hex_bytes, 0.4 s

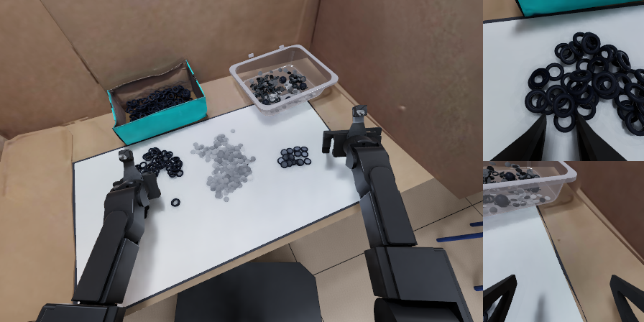R 302 513 388, 10 53 84, 99 -14 -3, 99. L -284 577 265, -18 74 65, 97 1 26, 32. Base. Camera 590, 0 87 50, 100 0 0

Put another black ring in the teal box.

8008008008008008000218097F87FD800800800AC1800800800
